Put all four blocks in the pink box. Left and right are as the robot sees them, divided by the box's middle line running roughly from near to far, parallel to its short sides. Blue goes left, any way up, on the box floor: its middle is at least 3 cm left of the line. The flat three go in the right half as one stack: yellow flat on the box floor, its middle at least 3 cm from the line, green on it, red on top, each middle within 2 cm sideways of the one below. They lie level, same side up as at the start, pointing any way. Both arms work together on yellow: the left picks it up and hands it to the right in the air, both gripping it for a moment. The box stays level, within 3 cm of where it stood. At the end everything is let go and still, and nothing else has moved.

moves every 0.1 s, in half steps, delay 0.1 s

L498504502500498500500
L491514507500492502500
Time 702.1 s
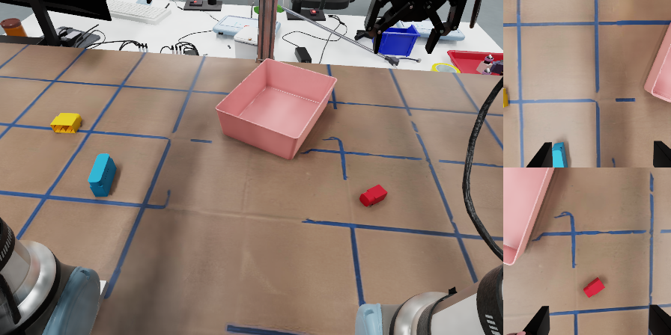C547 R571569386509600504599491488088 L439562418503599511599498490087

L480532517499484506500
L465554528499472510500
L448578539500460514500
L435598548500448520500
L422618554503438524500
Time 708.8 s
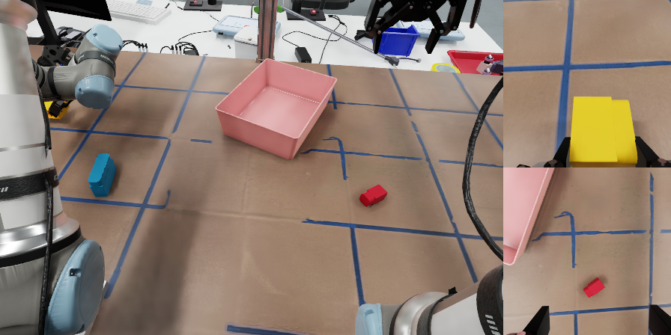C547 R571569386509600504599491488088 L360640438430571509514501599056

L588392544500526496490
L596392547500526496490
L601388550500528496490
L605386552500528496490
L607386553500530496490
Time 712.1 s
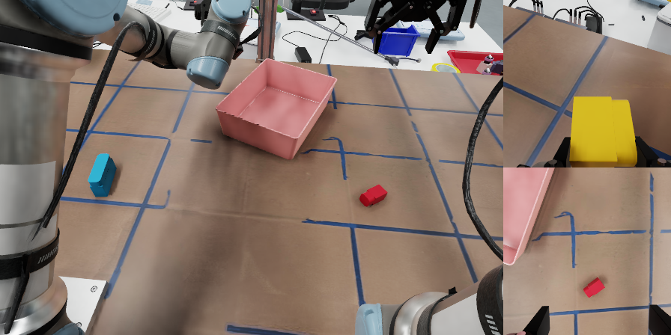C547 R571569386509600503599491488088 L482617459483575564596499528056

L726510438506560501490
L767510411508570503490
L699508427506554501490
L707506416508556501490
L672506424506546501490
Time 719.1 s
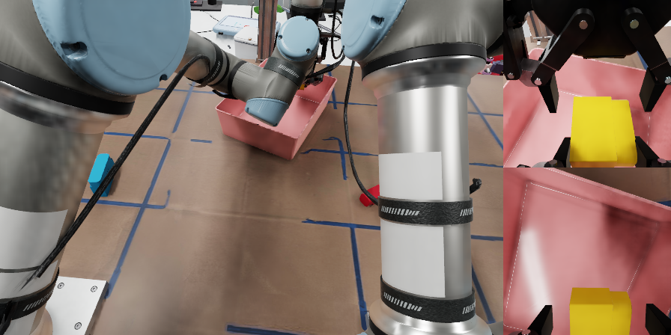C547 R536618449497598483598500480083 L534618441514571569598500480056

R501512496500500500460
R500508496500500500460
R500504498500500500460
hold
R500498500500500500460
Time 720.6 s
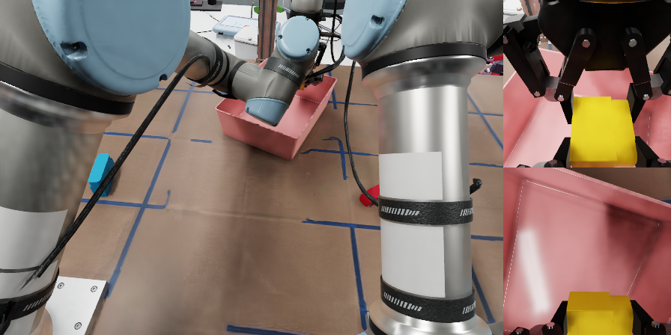C547 R536619448497598483598500480056 L534618441514571569598500480056

L500500498500500500524
L500500498500500500524
L500500498500500500524
L500500500500500502521
hold
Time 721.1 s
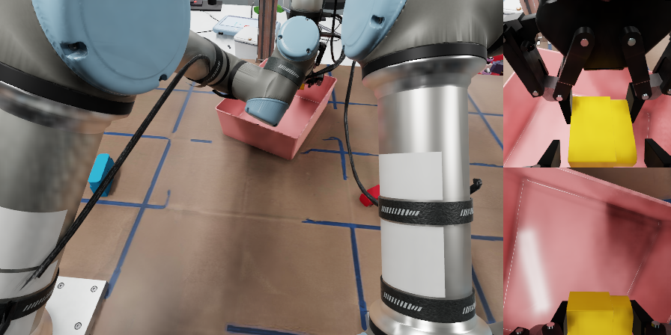C547 R536619448497598483598500480056 L534618441514571569598500480080

R502508504 L497490492
R507516507 L496482484
R509526511 L495474476
R512534513 L494470470
R514540512 L494468467
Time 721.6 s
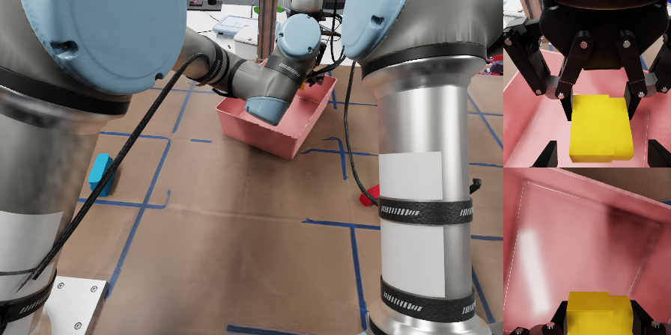C547 R536620449497599483598500480056 L533616439514571569598500480079

R514540514 L492466467
R514540514 L492466465
R514538512 L492470469
R513540510 L492472471
R511544509 L495474472
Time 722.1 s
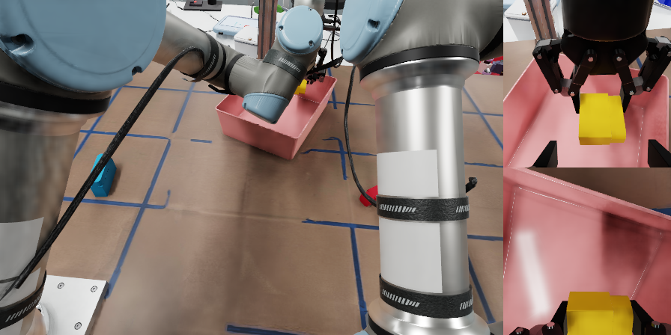C547 R538625451497599483598500480056 L532611434514571569598501480079

R511548509 L495476474
R509554507 L495476474
R509556505 L495476474
R509558505 L495476474
R509556505 L495478476
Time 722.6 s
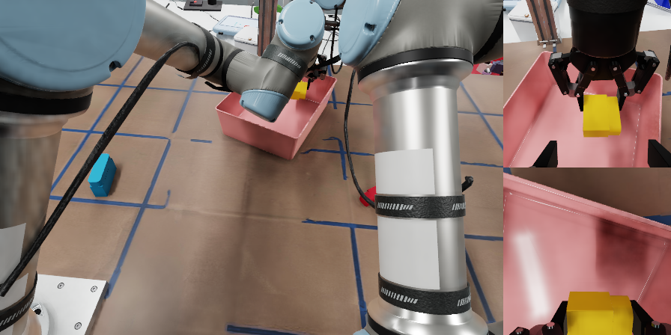C547 R539631452497599483598500480056 L532607431514571569598501480079

R508556503 L496484482
R506556501 L497490488
R504556500 L497494492
R504558500 L498498496
R504558498
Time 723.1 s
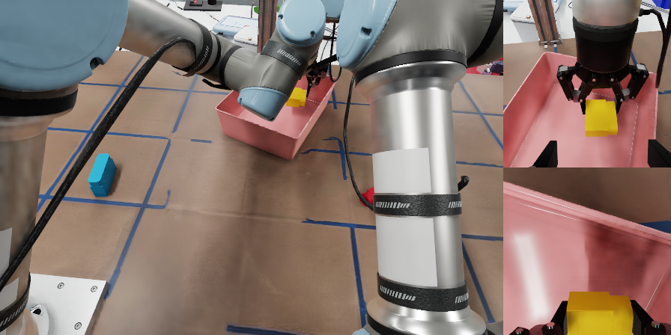C547 R539639453497599483598500480056 L531605428514571569598501480079

R504558498
R504550498
R502544498
R502534498
R502528498
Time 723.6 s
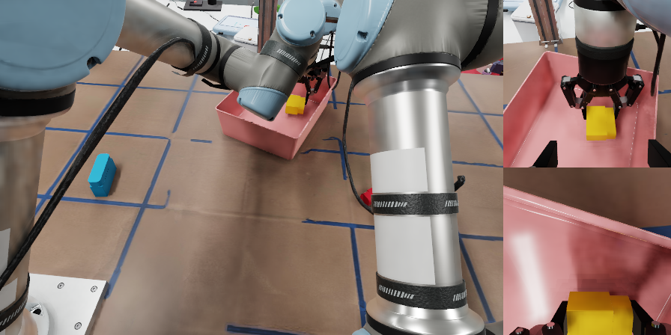C547 R540645453497599483598500480056 L531605428514571569598501480079

R502522498498500500520
R502518498498500500520
R502514498498500500520
R502512498500500500520
R502508500500500500518
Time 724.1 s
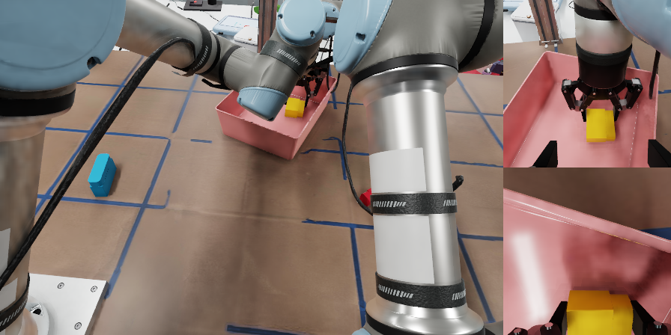C547 R540647453497598483598500480073 L531605428514571569598501480079

R502508500
R502484498 L490486487
R502460498 L479472474
R502414498 L459446449
R500370500 L441424427
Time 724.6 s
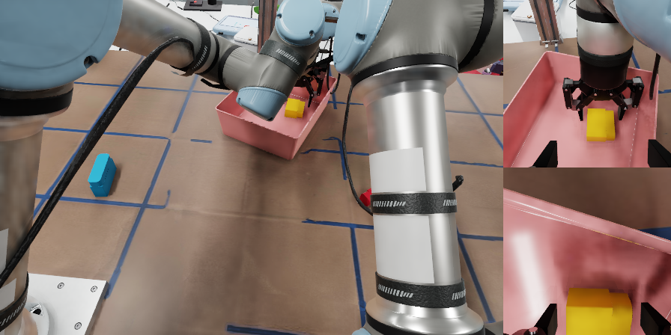C547 R540646453497598482598500480076 L530603427514571569598500480079

R500348502500500500512 L433414416
R500344502500500500512 L429412412
R500378502500500500512 L445432432
R500414502502500500512 L464454452
R498448500 L478474472
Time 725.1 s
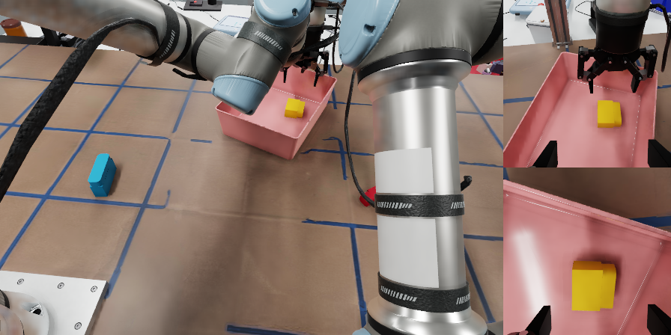C547 R540627453497598482598500480088 L521591416514571569598500480079

R498468500 L490486483
R498480500 L495494491
R498486500 L497496494
R498488500 L498498496
R500492500
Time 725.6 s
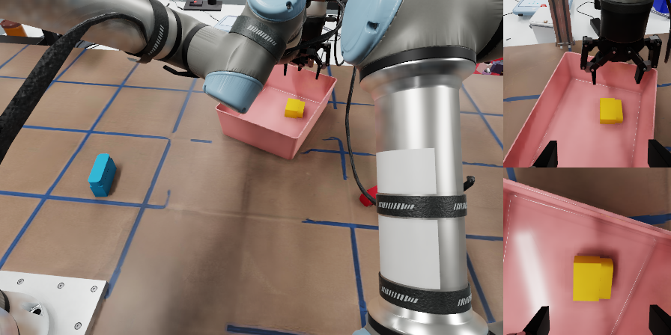C547 R540624453497598483598500480088 L519590414514571569598500480079

R500496500
hold
hold
hold
hold
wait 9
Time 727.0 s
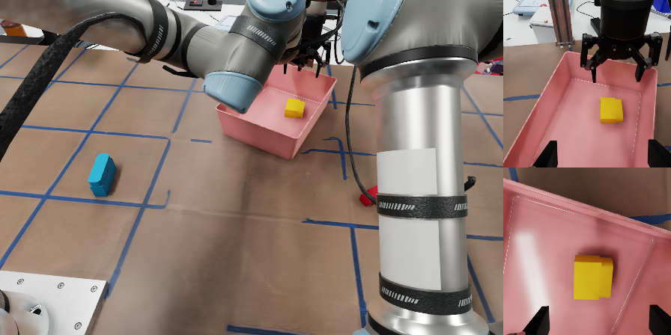C547 R540623453497599483598500480088 L519590414514571569598501480079

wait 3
R512498501
R546496498498504500500
R602494491498510500500
R667488481498516500500
R735482463498522498500
R701482467498520498500
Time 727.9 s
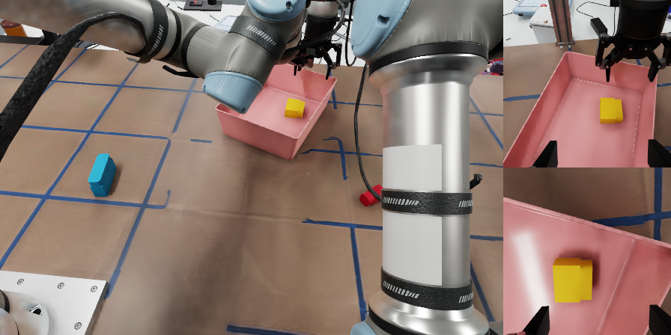C547 R554623452496598482597500476088 L519590414514571569598500480079

R745482442498524498500
R785482408496530499500
R734484419498524500500
R777484379496530500500
R704486404498522500500
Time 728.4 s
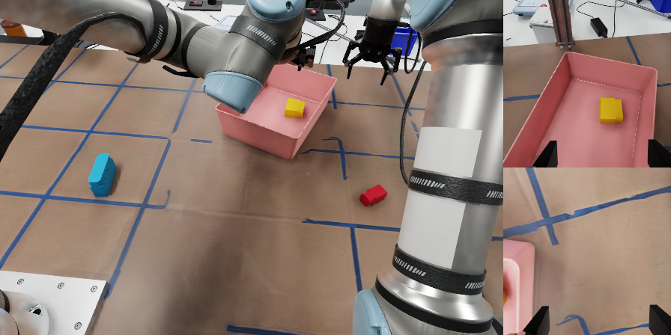C547 R588621443494598481593499464088 L519590414514571569598500480079

R746488357496530500500
R685490384496522500500
R729492329496530500500
R673492364496524500500
R709494303496532500500
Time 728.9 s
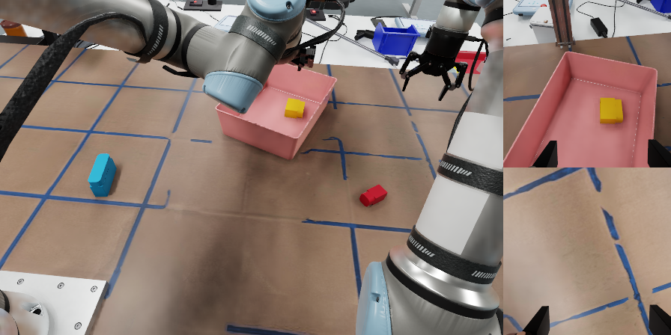C547 R625620421490597479587498451088 L519590414514571569598500480079

R656496342496524500500
R680500278496532500500
R634500326496524500500
R646504262496532502500
R606504316498526502500
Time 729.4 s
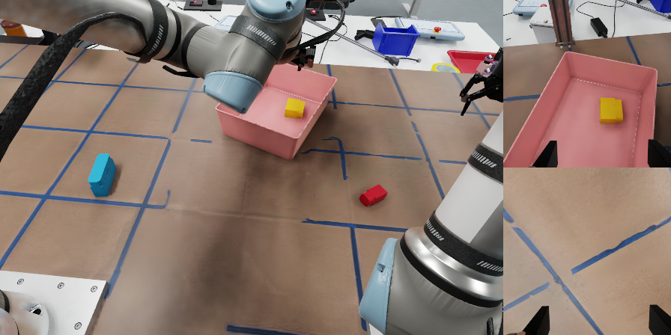C547 R648621396487597479580497440088 L519590414514571569598500480079

R611510255496534502500
R577508311498526502500
R573516257497534504500
R554522217497538504500
R536520266497532504500
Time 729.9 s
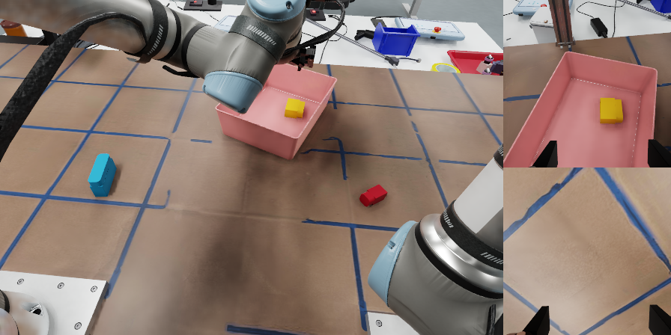C547 R663622363482596480569498428088 L519590414514571569598500480079

R512526241497536504500
R484534236497538506500
R479528293499530504500
R458534290499534506500
R437538300499534506500
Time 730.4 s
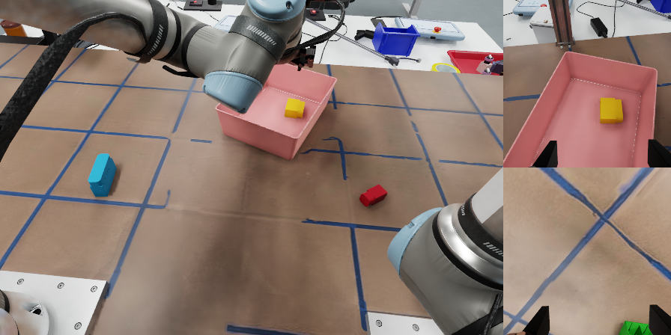C547 R665627325475595482555498416088 L519590414514571569598500480079

R421544304499536506500
R409546322501534506500
R409544350500530504500
R419538385500526504500
R438528419500518502500
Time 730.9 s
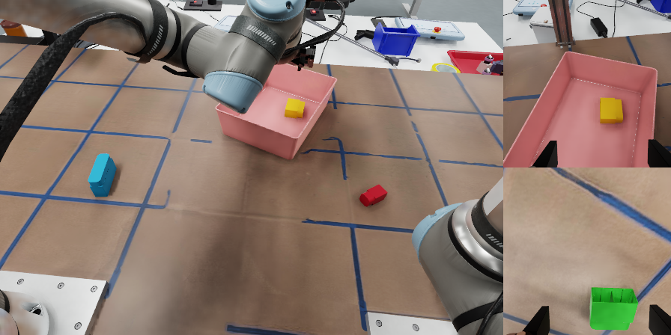C547 R653634295469594487538500408088 L519590414514571569598500480079

R460518451500512502500
R476508473500506500500
R490504485
R495500493
hold
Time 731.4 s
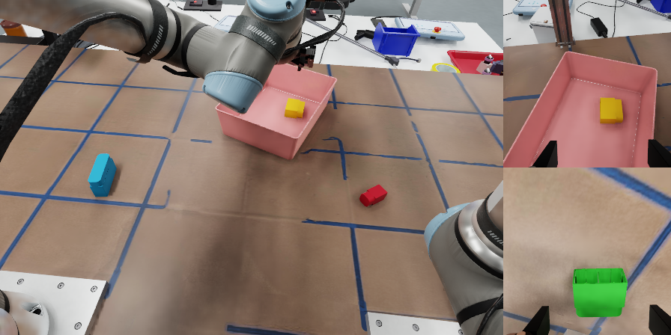C547 R648636289468594489533500406088 L519590414514571569598500480079

hold
hold
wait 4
L486504504
L443518515493496505500
L380536527485492512500
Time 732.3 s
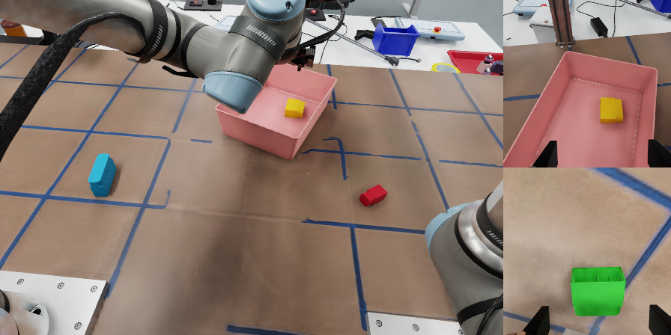C547 R648636289468594489533500406088 L518590414513571569598501480079

L305558534474488519500
L231582527461484525500
L272570518466486522500
L231584495458484521500
L303562488467488514500
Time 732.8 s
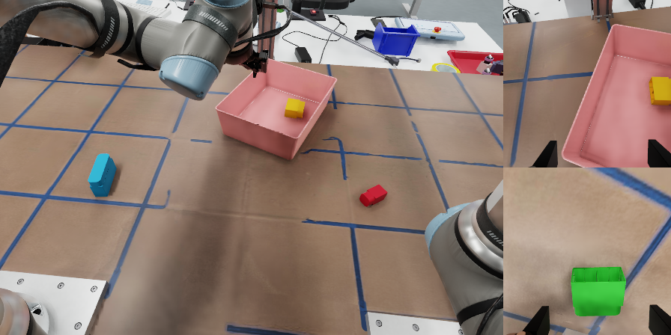C547 R648636289468594489533500406088 L491598418502581559599508486079

L259578461457486513500
L225592425449482510500
L274578431457484507500
L255588395450482502500
L326564415462486501500
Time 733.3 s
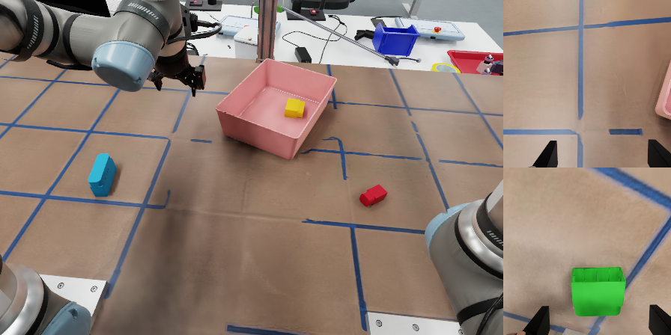C547 R648636289468594489533500406088 L454610412492592539599512491079

L314574382457482495500
L317580355452480490500
L322584333450478484500
L366566361460482487500
L391558364466484484500
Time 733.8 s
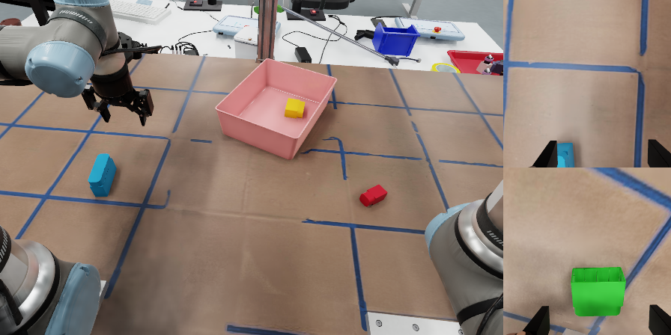C547 R648636289468594489533500406088 L422623391493599513600507499079

L421548381472486483500
L442538404478488487500
L463526432485492490500
L479516460491494493500
L489508479496496497500
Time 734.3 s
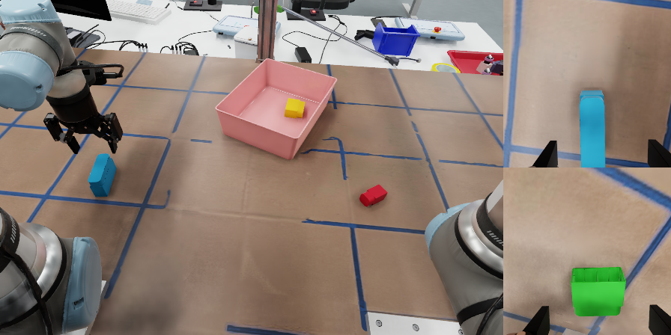C547 R648636289468594489533500406088 L412629377499600501600501505079

L495504491
L497502494
hold
hold
hold
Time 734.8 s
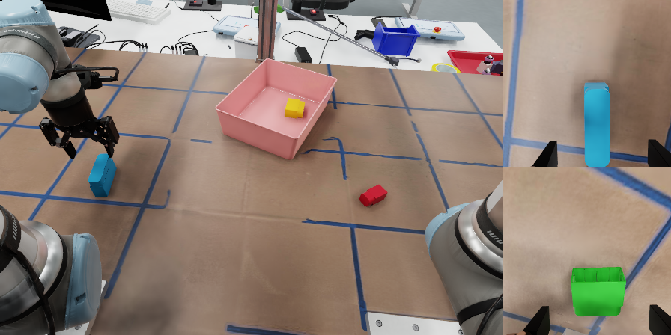C547 R648636289468594489533500406088 L412630375500600500600500506079

hold
hold
R498510498 L500512502500502500477
R494520497500498500500 L499524504500502500477
R491530493500496500500 L497536504500502500477
R487536492500494500500 L497542504
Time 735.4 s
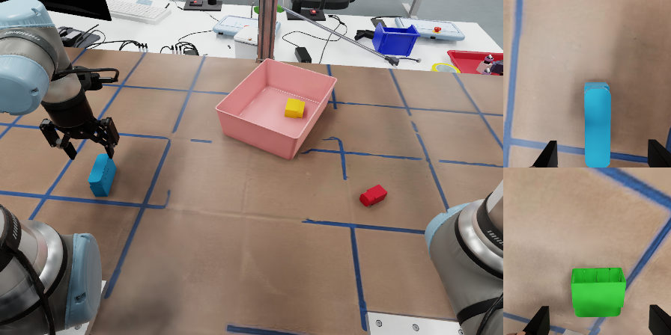C547 R648637289468594489534500406088 L412631376500600500600500506066

R487540492 L497546504500500500490
R485542492 L498548502
R485544492 L498550502
R485544492 L498550502
R485542492 L498550500
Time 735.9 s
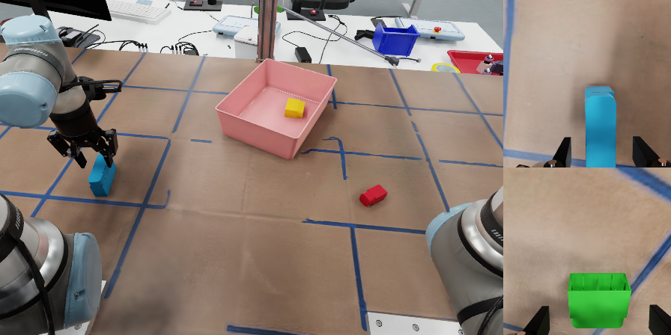C547 R646642288468594488536500407088 L411637376500600500600500506057

R487538494 L500542500
R489532495 L500536500
R491524495500500502460 L500526500500500500460
R494518497500500502460 L500520502500500500460
R496512497500500502460 L500512502500500500460
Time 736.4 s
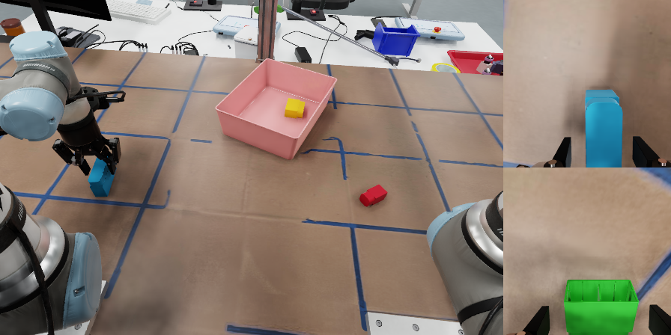C547 R644648287468594488536500407088 L411643376500600500600500506057

R496508499 L500508502
R498504498500500500460 L500504500500500500460
R498502500500500500460 L500502500500500500470
R498478500500498500460 L500480500500500500470
R498458500500496500460 L500458500500502500470
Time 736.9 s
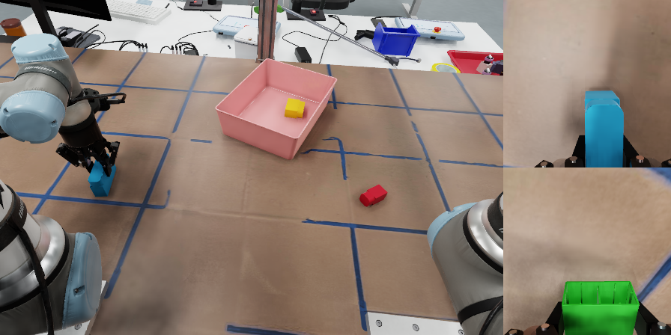C547 R644648287468594488536500407063 L411644376500600500600500506030

R514422514500486500490 L513424525500506500490
R532396530500474498490 L524396549500510500490
R544386543500468498490 L537388568500512500490
R551386552500464498490 L542386579500514500490
R539414541500472500490 L534414562500510500490
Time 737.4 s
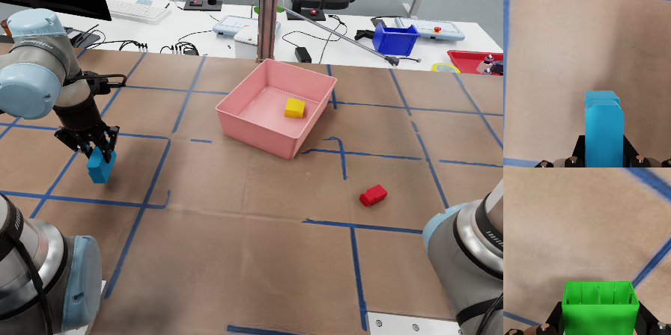C547 R647636290470594485545501411063 L414632382500600500600500502030

R528442529500482500490 L526442545500508500490
R516466516500490500490 L515466526
R509484507 L508484513
R504492503 L505492507
R502496502 L502496504
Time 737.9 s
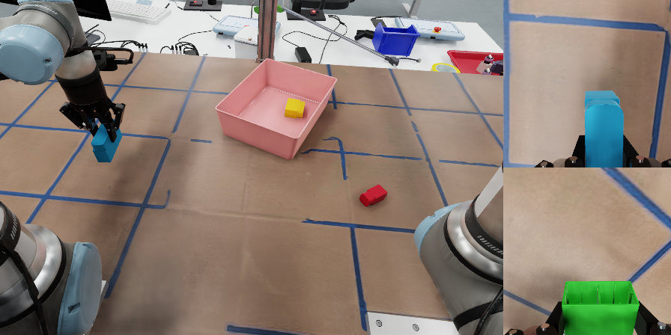C547 R650629294471594483552501415063 L417625387500600500600500499030

hold
hold
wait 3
R504500503500498500490
R514494516500490500490
R527486537500478500490
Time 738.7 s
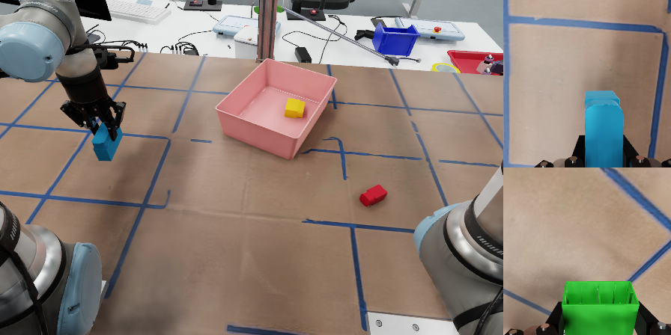C547 R651628294471594483553500415063 L417624387500600500600500498030

R544476565500464500490
R559468600500448500490
R567460637502432500490
R570456679502418500490
R564454724502406500490
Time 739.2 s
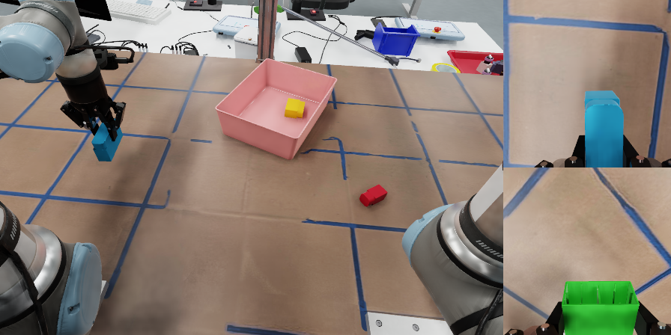C547 R659624308477594476572500431063 L417625387500600500600500498030

R547454768502396500490
R527466718500418500490
R503468750500410500490
R468472782500402500490
R466480730500422500490
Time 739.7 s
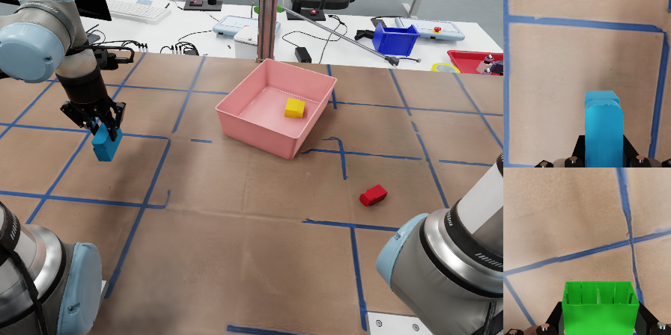C547 R665618340489595469595500468063 L417625387500600500600500498030

R428482769500410500490
R436490699500434500490
R395490743500420500490
R412494684500440500490
R361496731500422500490
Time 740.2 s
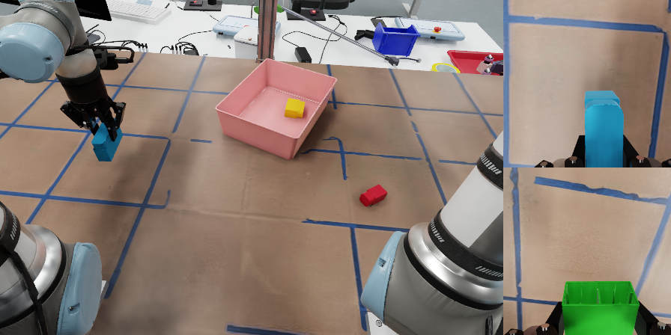C547 R655615379504595468599500514063 L417625387500600500600500498030

R387498675500440500490
R329502717500424500490
R361504664500442500490
R300506696498426500490
R341506647498444500490
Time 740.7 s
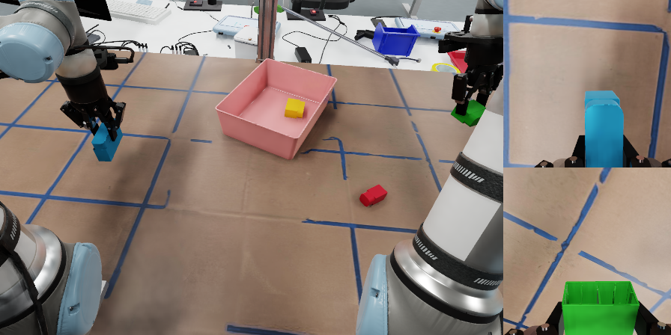C547 R634614409515595472588500547063 L417625387500600500600500498030

R279510672498428500490
R324510626498446500490
R266514644498432498490
R316512605500448498490
R262516614500436498490
